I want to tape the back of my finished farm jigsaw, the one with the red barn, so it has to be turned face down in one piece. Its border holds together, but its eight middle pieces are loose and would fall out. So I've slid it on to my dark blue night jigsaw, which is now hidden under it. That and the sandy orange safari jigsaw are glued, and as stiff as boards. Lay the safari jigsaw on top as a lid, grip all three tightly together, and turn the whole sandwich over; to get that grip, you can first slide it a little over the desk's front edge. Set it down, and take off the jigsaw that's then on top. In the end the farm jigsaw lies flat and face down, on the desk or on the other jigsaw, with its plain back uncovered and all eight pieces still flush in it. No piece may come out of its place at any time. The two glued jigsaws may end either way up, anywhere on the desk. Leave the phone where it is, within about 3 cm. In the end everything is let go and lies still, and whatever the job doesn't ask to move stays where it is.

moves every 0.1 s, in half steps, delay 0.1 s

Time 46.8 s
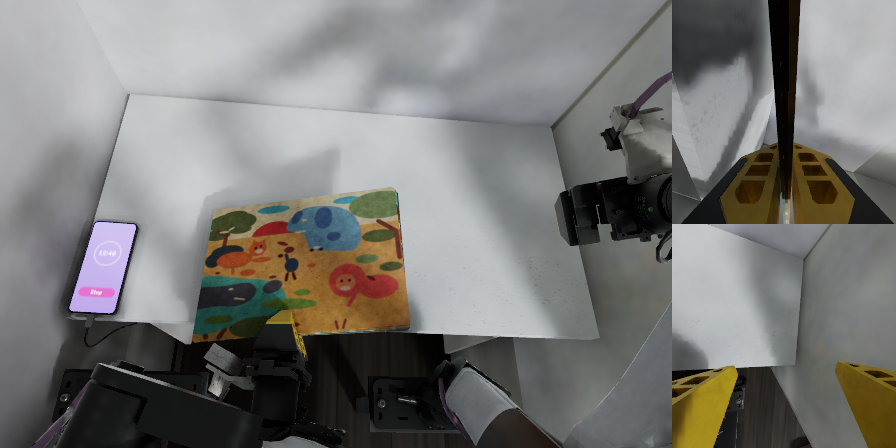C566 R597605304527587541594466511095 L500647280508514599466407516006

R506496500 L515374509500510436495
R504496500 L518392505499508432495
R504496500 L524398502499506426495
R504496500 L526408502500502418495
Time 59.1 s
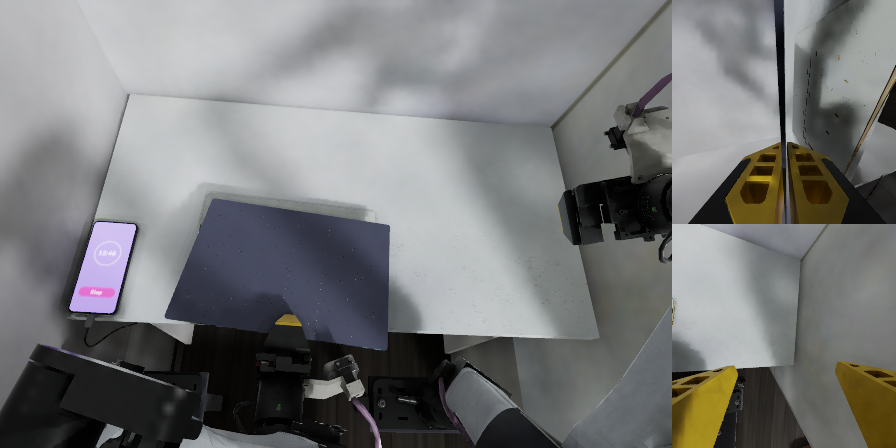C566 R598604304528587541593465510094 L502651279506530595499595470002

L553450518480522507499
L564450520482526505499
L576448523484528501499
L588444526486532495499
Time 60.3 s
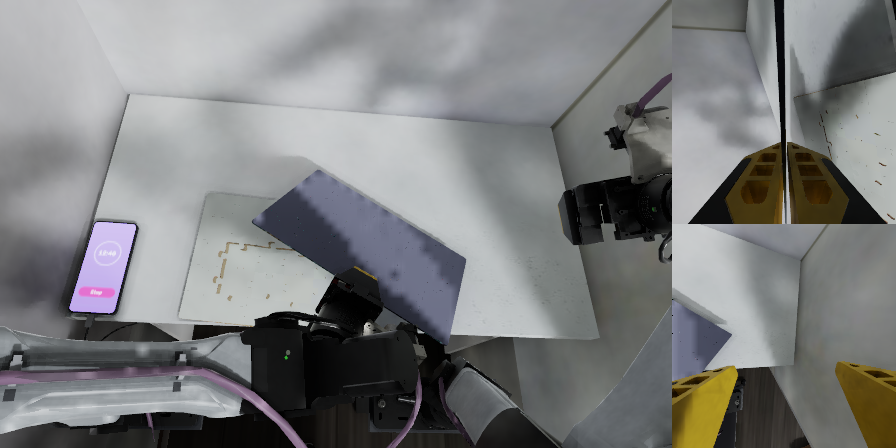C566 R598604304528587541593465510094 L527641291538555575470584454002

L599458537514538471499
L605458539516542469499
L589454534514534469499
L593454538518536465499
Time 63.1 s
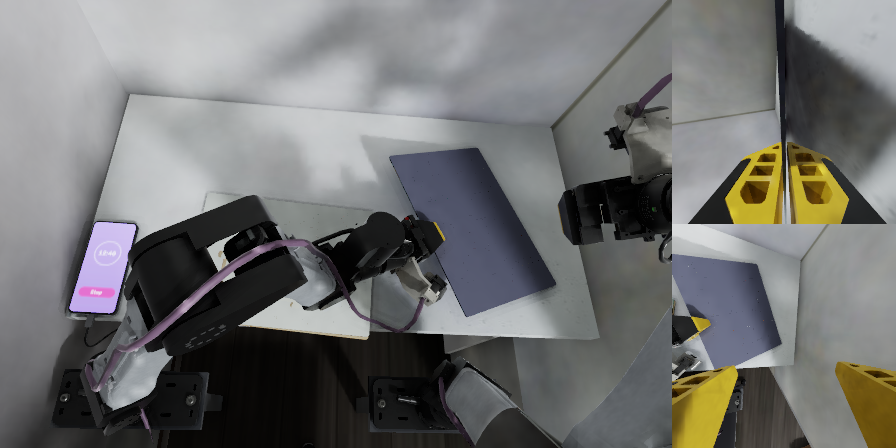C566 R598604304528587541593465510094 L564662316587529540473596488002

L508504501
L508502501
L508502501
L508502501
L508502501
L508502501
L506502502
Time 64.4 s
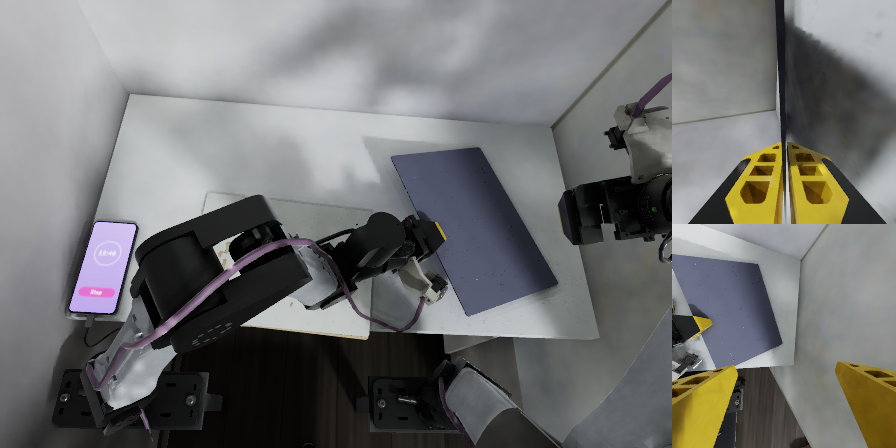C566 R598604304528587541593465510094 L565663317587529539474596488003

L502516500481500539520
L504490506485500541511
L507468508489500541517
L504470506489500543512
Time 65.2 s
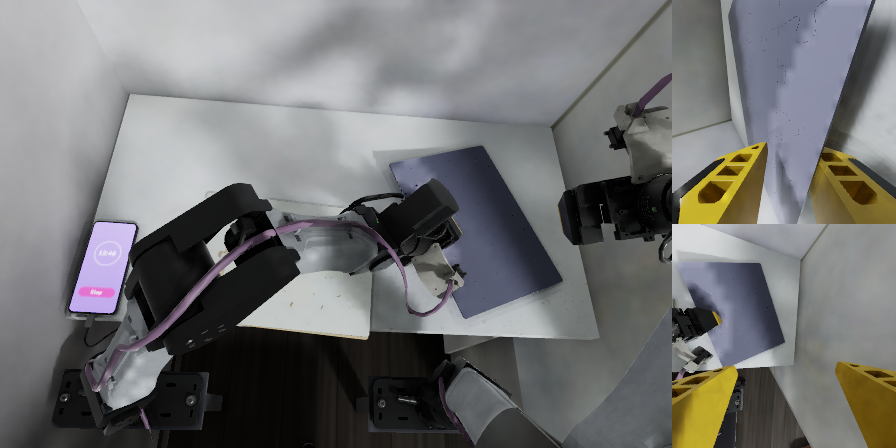C566 R598604304528587541593465510094 L567669317567570526438571466035

L469528492489504551500
L455520483491504547500
L440496476498504532500
L440476476505506520500
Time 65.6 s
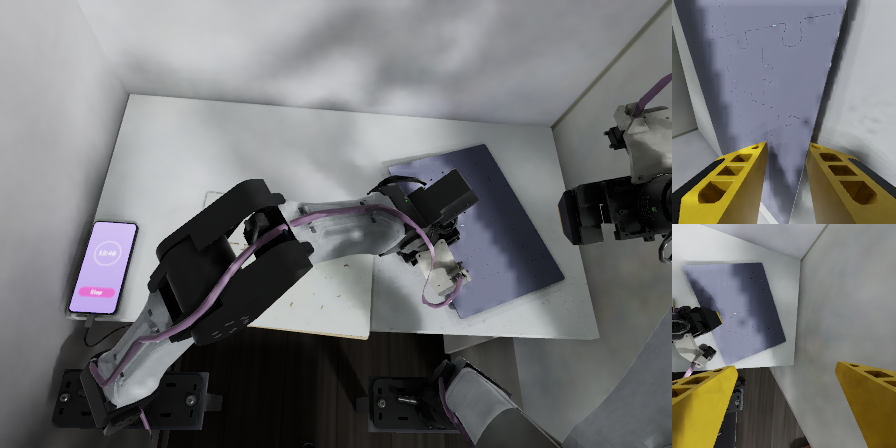C566 R598604304528587541593465510094 L564673316549585518425552460035

L438440476509506511540
L434406474511506507540
L440370480512504505540
L451346485514504501521
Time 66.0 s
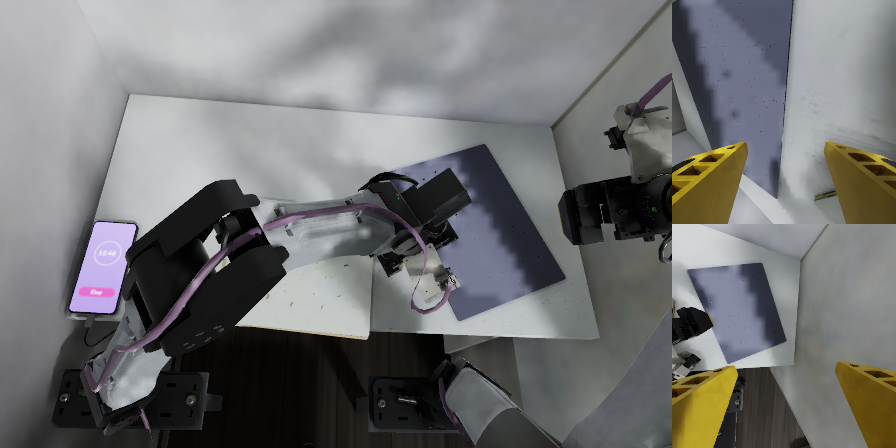C566 R598604304528587541593465510094 L556668312544589515421546459079

L470376494514506499511
L484414503514506499500
L490454505512506499500
L492472503512506501500
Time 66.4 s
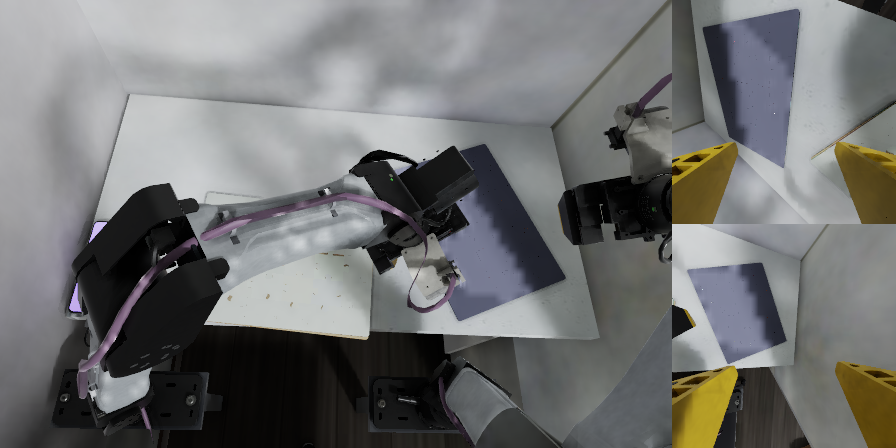C566 R598604304528587541593465510094 L552654310544589515421546459094

L496470506514506499500
L499468508514506497500
L501466508514506497500
L501466508514506497500
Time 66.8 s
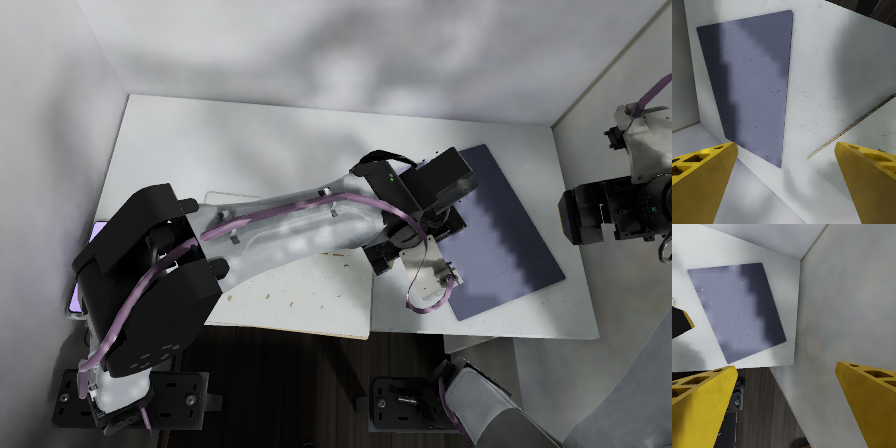C566 R598604304528587541593465510094 L551655309542589515421544459094

L501466510516506495500
L503464510516506495500
L503464510516506495500
L503464510516506495500
L503464510516506495500
L503464510516506495500
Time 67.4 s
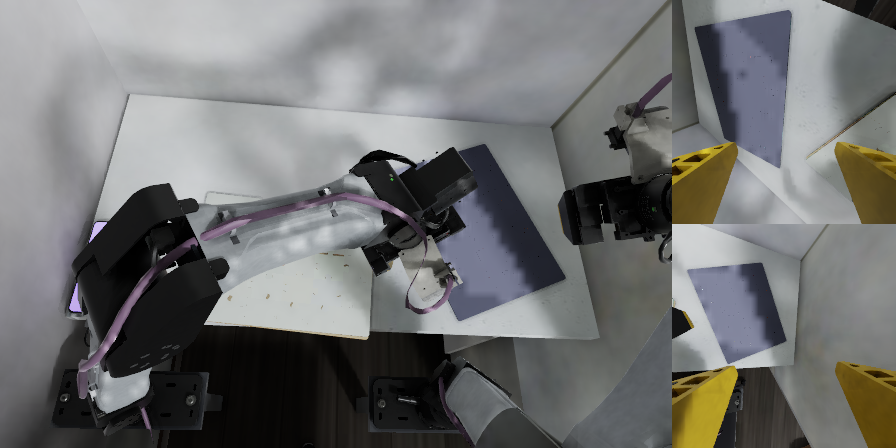C566 R598604304528587541593465510094 L550655309542590514420544459094

L503466510514504495500
L503470510512502493500
L505480508508500495500
L504490506
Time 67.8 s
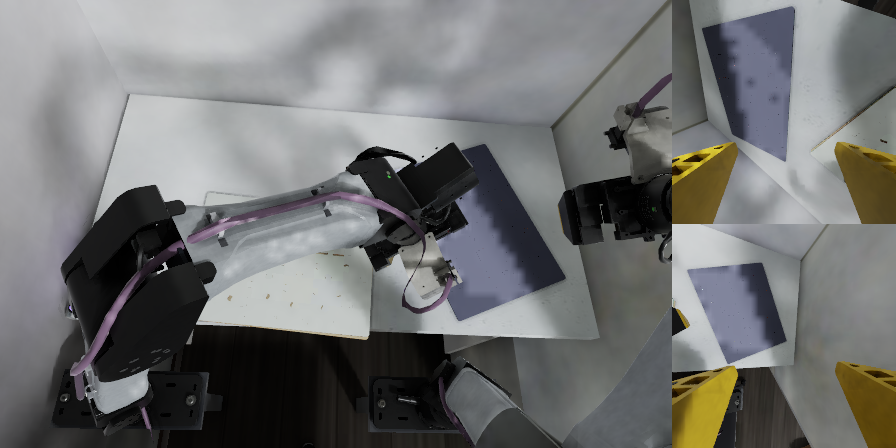C566 R598604304528587541593465510094 L550651310543588518420547462094

L502496502
L502496504
L502496504
L502496504
L504496502
L504494502
L502496502
L502496504
L502496502
L502496502
L502496502
L502496502
L502496502
L502496502
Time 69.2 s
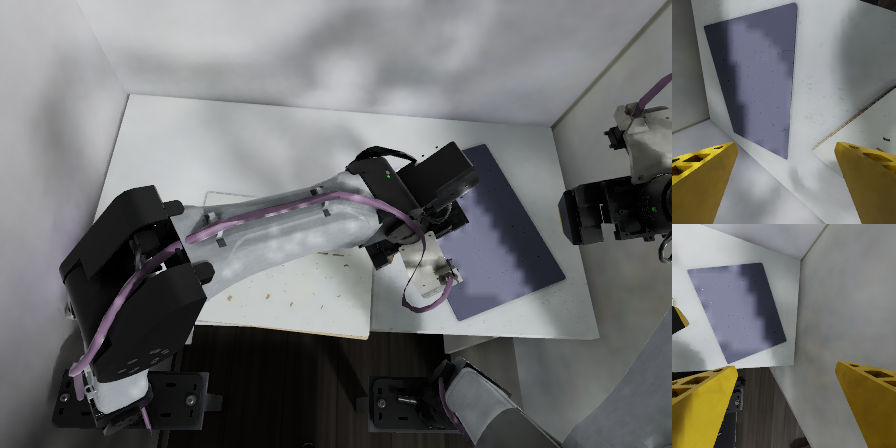C566 R598604304528587541593465510094 L550651311543588519420547463094

hold
hold
hold
hold
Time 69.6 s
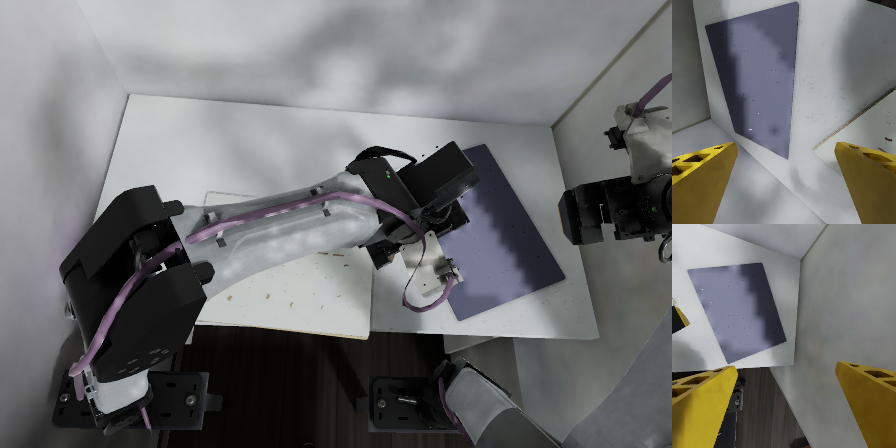C566 R598604304528587541593465510094 L551651311544588520420548463094

done
